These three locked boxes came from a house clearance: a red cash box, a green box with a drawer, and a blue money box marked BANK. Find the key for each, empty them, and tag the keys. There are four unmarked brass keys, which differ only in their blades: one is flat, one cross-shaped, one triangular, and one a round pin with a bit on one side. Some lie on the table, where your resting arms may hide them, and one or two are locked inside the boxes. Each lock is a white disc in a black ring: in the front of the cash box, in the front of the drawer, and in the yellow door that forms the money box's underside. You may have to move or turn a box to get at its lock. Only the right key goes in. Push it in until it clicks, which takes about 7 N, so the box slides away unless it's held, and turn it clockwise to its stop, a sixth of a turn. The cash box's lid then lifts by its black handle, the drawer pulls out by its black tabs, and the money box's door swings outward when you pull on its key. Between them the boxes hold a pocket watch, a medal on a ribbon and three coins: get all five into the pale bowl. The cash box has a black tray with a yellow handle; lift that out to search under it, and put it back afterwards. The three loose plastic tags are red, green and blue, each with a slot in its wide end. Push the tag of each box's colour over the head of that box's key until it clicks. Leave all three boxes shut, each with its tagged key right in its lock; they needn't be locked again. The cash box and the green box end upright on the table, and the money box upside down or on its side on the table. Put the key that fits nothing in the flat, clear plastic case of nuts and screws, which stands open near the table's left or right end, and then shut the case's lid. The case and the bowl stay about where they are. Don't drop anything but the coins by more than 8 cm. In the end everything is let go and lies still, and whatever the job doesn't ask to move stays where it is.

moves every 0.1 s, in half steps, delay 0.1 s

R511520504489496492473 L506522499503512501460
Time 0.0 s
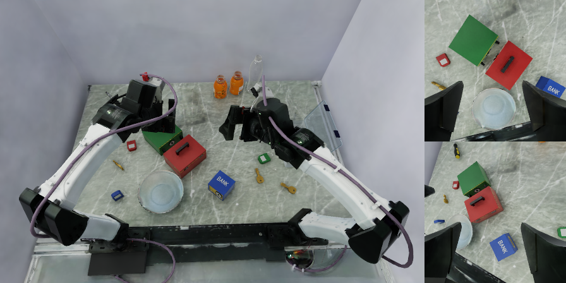C558 R517667367452550572587538532089 L458672375516572568599494484089

R523540506479494484473 L513544498504524500460
R545576514459488471481 L524582495510544502460
R560596517447484461500 L537592498519562497479
R571604517438478455500 L545588505526570494484
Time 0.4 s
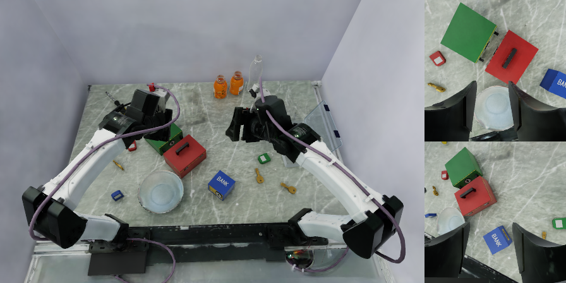C558 R523677370458566562591533526062 L459688371522576561595496470036

R572612507433472450500 L552578515531574491494
R574616501429468450500 L554554523534568488500
R579618497426466449500 L551540526534562488500
R583614497426468449500 L543520528530550488500
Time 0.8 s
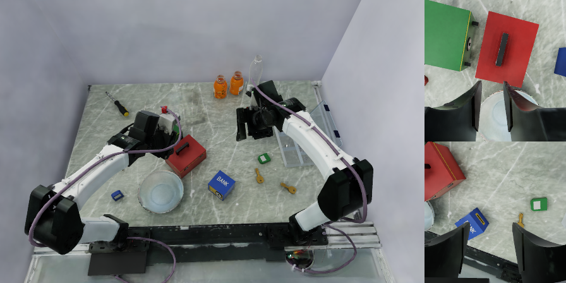C558 R533697374474592529595519525062 L463706369541573555582497443031

R587612495426468449500 L537512526526542489500
R587600495430470452500 L528500522519528493500
R589592494432472453500 L520492517514518493500
R581572493441476458500 L514486515513510494500
